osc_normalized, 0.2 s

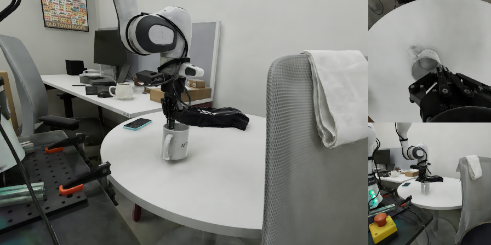R 450 -11 91, -4 0 -100, 17 99 -1, 6. Camera 71 -529 322, 61 73 -32, 78 -63 6

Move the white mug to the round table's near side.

[0.000, -0.003, -0.002, -0.004, 0.004, 0.001, 1.00]
